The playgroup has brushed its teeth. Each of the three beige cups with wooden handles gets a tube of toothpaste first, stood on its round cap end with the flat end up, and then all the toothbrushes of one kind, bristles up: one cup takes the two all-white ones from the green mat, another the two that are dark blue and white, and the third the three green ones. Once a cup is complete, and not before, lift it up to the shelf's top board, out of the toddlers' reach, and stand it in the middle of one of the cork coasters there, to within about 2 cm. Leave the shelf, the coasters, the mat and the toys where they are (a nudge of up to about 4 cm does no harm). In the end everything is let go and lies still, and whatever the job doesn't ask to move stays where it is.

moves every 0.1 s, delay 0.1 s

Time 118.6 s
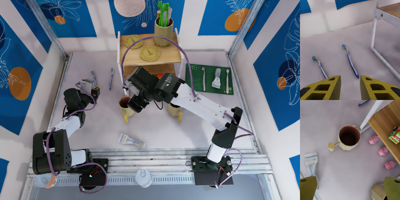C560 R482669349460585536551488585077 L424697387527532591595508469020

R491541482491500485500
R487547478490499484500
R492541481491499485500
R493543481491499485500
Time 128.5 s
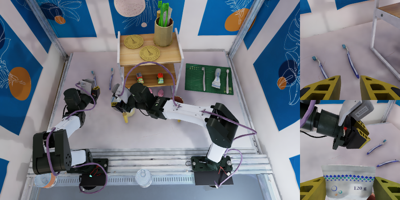C560 R456680358414536536534489593051 L424697387527532591595508469020

R508430511517498529490
R510432512518498530490
R511436511517498530490
R510439509516499528490
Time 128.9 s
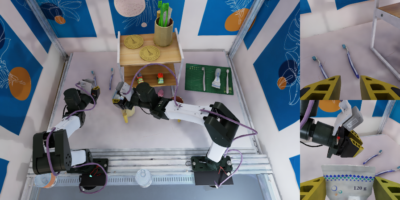C560 R458679362410522537535488593051 L424697387527532591595508469020

R507443505515499525490
R505450503513499523490
R506457504511499520490
R507464506510499519490
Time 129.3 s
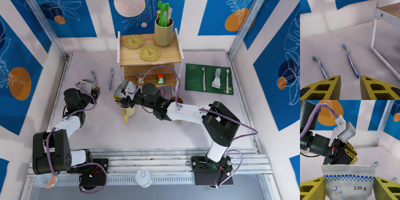C560 R459674363408508537536486592051 L424697387527532591595508469020

R507467506509500517490
R505467504508500515490
R504464502508500513490
R504462501508500513490
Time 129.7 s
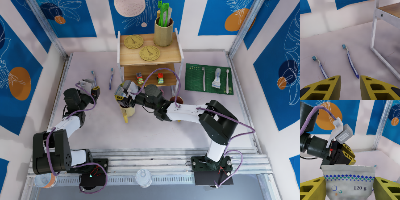C560 R460675364407504537536486592051 L424697387527532591595508469020

R504464501507500512490
R504465501507500511490
R504468501506500510490
R504472501505500509490
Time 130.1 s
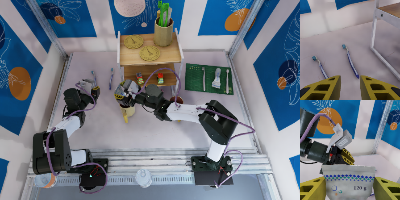C560 R460672365407500537536486592051 L424697387527532591595508469020

R503476500505500507490
R502481499504500505490
R502486499503500503490
R501489499
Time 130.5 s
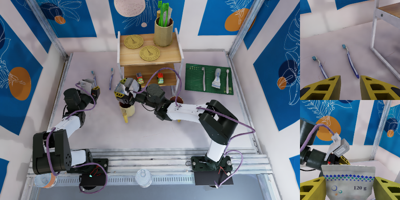C560 R460669365407494537537485592051 L424697387527532591595508469020

R501491499
R501492499
R501492499
R501495500
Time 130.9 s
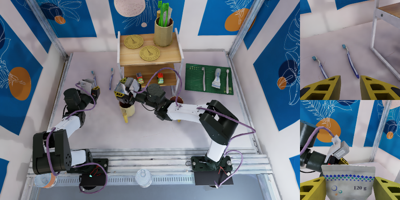C560 R461667365407493537537484591051 L424697387527532591595508469020

R500498500
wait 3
R500506500501501502490
R500511500502501504490
R500523500502500503490
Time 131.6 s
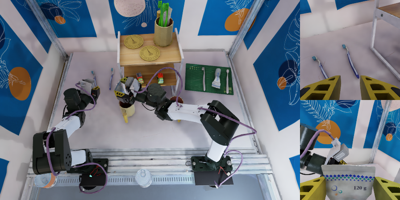C560 R461665364408489536538484591051 L424697387527532591595508469020

R499541500
R497561502498500498490
R496572503497500496490
R495573504497500496490
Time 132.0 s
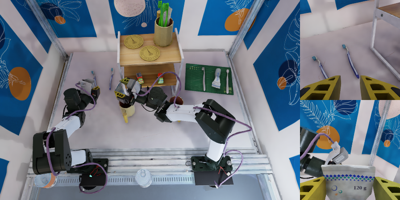C560 R461672365408485536538483591051 L424697387527532591595508469020

R495568504497500496490
R497553503498500497490
R499550502498501497490
R499547502498501497490
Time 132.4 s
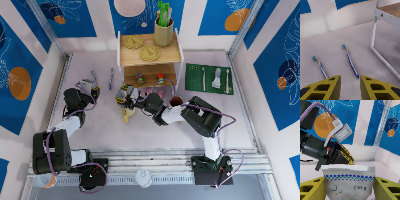C560 R459684366408486536538483591051 L424697387527532591595508469020

R499550502497500497490
R499548502496500495490
R500544501496500495490
R500539501497500496490
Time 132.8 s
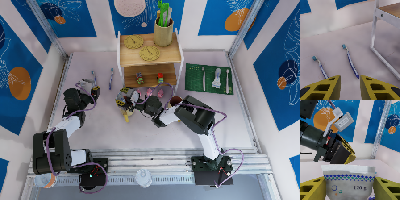C560 R458691367408487536538483591051 L424697387527532591595508469020

R500537501497500496490
R500538501497500495490
R499536500497500495490
R500532500497500496490
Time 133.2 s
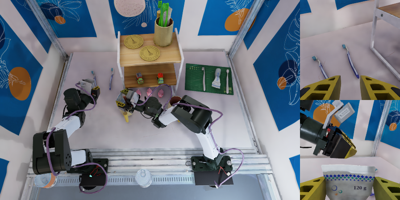C560 R458695367408488537538483591051 L424697387527532591595508469020

R500532500497500496490
R499532501497500496490
R499531501497500496490
R500529500497500496490
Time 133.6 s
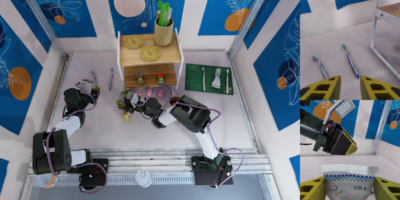C560 R457697367408488537538484591051 L424697387527532591595508469020

R500526500497500496490
R500525500497500496490
R500525500497500496490
R500525500497500496490
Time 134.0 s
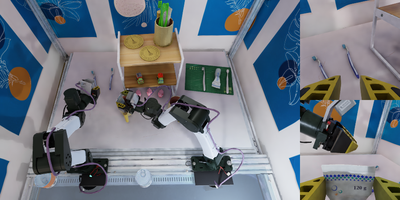C560 R457698367408489537538484591051 L424697387527532591595508469020

R500522500497500497490
R501514500
R501506500
R501506500499500499514
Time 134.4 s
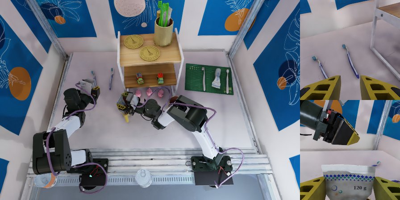C560 R457702367407491537538485591051 L424697387527532591595508469020

R501506500499500499512
R501506500499500498508
R500508499
R500508499
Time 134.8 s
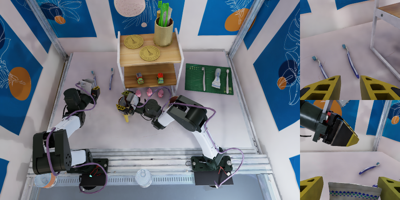C560 R457701367408490537538484591062 L424697387527532591595508469020

R500507499
R514504494
R527500488
R530499488
R536491494498504497500
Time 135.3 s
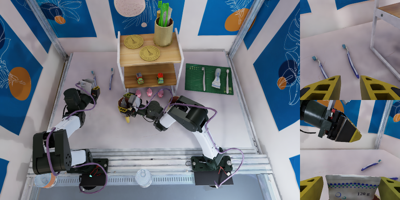C560 R463705364407494536536486592062 L424697387527532591595508469020

R539480498498507498500
R545473497498508498500
R531471498499506500500
R531475502499508501477
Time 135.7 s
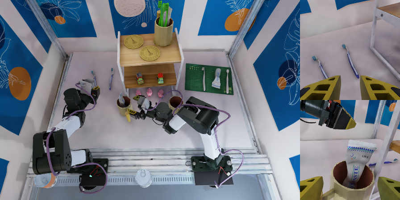C560 R475702362408499540540488591062 L424697387527532591595508469020

R536484503498509500477
R546488503496511499489
R535484505498509500500
R534482505499509502500
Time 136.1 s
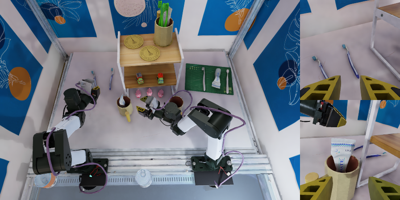C560 R486701363412503547546489588040 L424697387527532591595508469020

R537486504498509501500
R547491504496511500500
R535488504498509502500
R533489503498509502500
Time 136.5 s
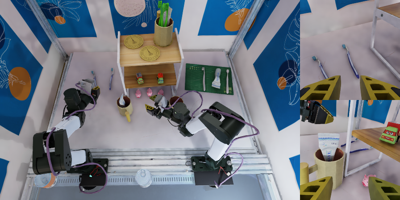C560 R498700364416505555554489583040 L424697387527532591595508469020

R536493502497509502500
R546494503496512501500
R535491504498509502500
R532493503497509502500
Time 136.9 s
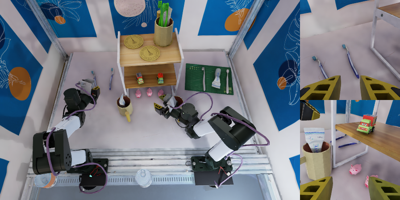C560 R510699366422507563562491578040 L424697387527532591595508469020

R535499504496510501500
R544501505495512501500
R533498503496509501500
R530499504495509501500
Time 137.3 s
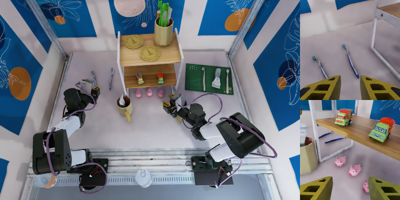C560 R522701369431510572571493570040 L424697387527532591595508470020

R532501506494510501500
R540505509493512500500
R530504506494509501500
R526504508493508501500
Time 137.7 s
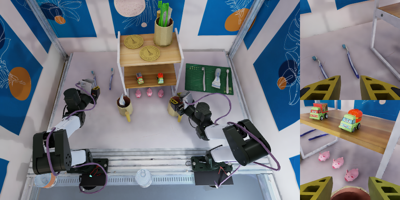C560 R533702373441514580580495560040 L424697387527532591595508470020

R527504511491509501500
R532501516491511501500
R533495523491512501500
R530491528490512501500
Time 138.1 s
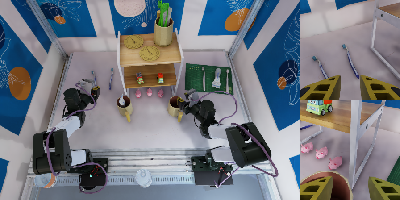C560 R543706378451524584586499550040 L424697387527532591595508470020

R527490527490511501500
R527492527488510501500
R528496528485511500500
R526499526485510500500
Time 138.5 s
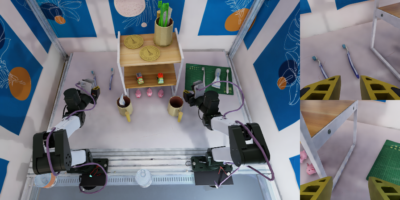C560 R552703388462532587592502540040 L424697387527532591595508470020

R525502526482510500500
R527504526480511500500
R524502522482510500500
R525501522480511499500
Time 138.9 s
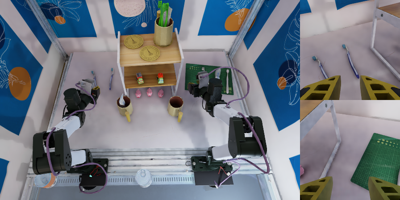C560 R560702399469545584595507531040 L424697387527532591595508470020

R526503523477512498500
R521502516481510498500
R522504513480510498500
R522508511476510498500
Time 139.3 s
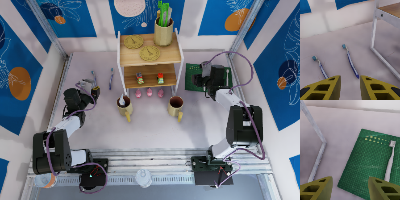C560 R565701408476558578597509523040 L424697387527532591595508470020

R524508518473511497500
R524508516472512496500
R523515508470511495500
R522521502468511494500
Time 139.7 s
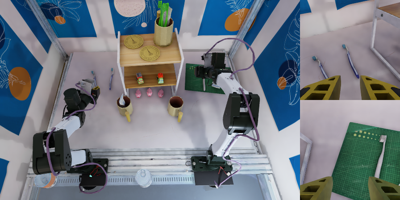C560 R571702419484574565599510513040 L424697387527532591595508470020

R525530500467511494500
R526535498468512494500
R521527490475510495500
R520524487478510496500
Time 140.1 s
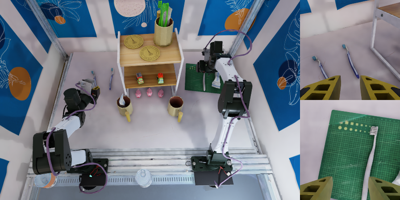C560 R577712426492589545600507503040 L424697387527532591595508470020

R517518488482509497500
R517514497485509497500
R516515495486508497500
R513511491488506497500
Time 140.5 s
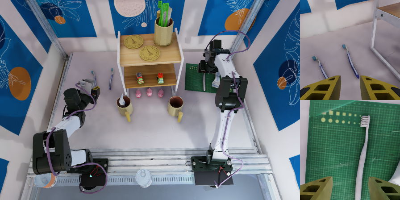C560 R581718429496594535600506496040 L424697387527532591595508470020

R510508489488506498500
R509505490489505498500
R508505492490505497500
R508507490490505497500
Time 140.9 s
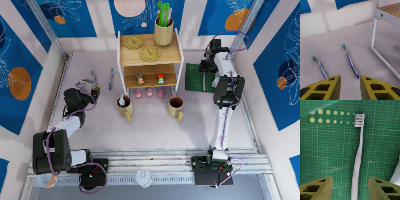C560 R583720431497595530600505494040 L424697387527532591595508470020

R507507488489505497500
R507507488489505497500
R506507488489505497500
R505505486490504498500
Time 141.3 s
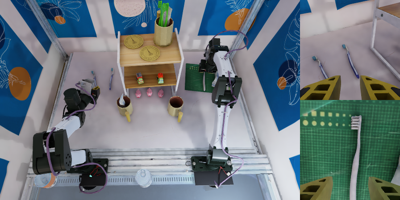C560 R584723432499597526600503492040 L424697387527532591595508470020

R504503484491504498500
R504500484492503498500
R504499486494503498500
R504498488495503498500
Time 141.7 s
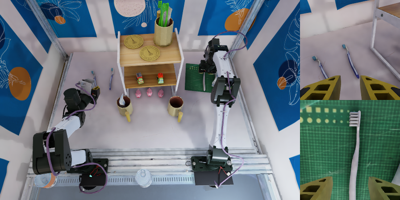C560 R584723431499597523600503491040 L424697387527532591595508470020

R504499488495503498500
R504499489495503498500
R503499491496502499500
R502498495
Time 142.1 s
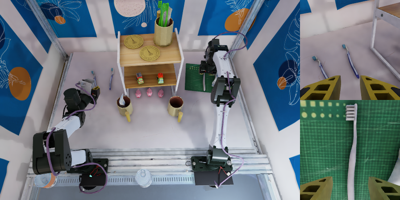C560 R585724428501598519599501489040 L424697387527532591595508470020

R501498499
R500498501
hold
hold
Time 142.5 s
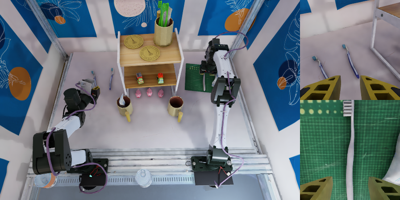C560 R585723428501598518599501488040 L424697387527532591595508470020

R500502500
R500502500
R500502500
R500502500
R500502500
R499502500
R499502500
R499502500
R500502500
hold
R500502500
hold
R500516506
R501529511
R501528512
R501520516503499499500
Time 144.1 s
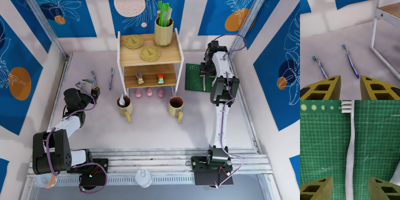C560 R585732427501599512599501488040 L424697387527532591595508470020

R502508520506499499500
R502499522509499499500
R502500521508500499500
R502503515506500499500
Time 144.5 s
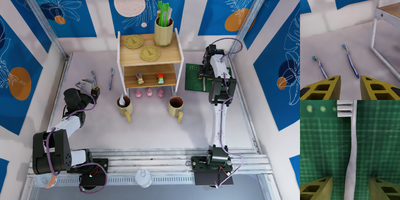C560 R585737430501599514599501488040 L424697387527532591595508470020

R501506511504500499500
R501507510504499499493
R501509510504499499493
R500509510504499500490
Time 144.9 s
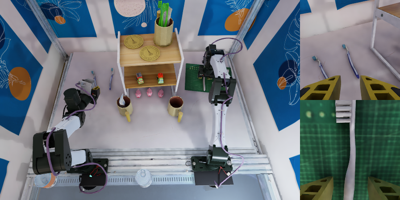C560 R586737431502599515599500488034 L424697387527532591595508470020

R500509509504499500492
R500509508503499500495
R499509507
R499509507
